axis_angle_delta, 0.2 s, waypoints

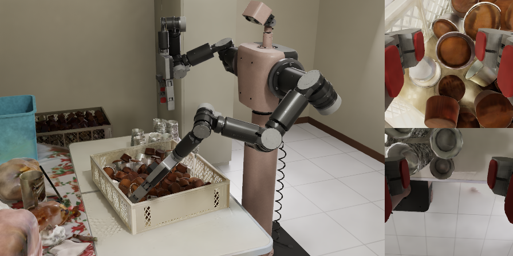R 332 -416 217, -2 1 -100, 1 -100 -1, 106. L 644 232 83, 42 -51 -75, -73 -68 6, 73. Camera 955 1675 886, -32 -88 -34, -94 34 0

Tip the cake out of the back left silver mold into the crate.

right position: 0.0 0.0 0.0; rotation: -0.94 0.30 0.18 0.1
left position: -0.2 0.2 -0.1; rotation: -0.33 0.22 0.92 0.3; gripper: 7.4
